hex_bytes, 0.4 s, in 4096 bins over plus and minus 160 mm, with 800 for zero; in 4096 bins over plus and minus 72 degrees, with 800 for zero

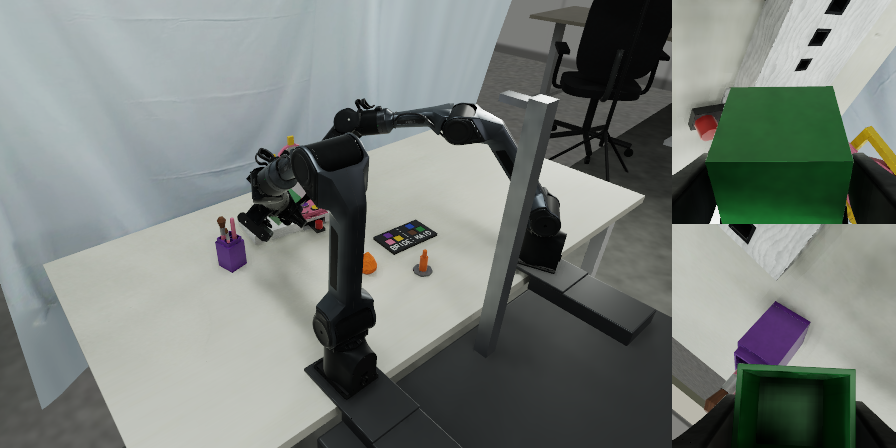R -109 577 1006, -64 71 -28, 75 50 -44, 48. L -132 583 976, 1 65 76, -74 -50 44, 60. Camera 722, 0 54 84, 100 0 0

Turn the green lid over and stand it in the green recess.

AD17794E573894951DA4581A8196617F78107F1636
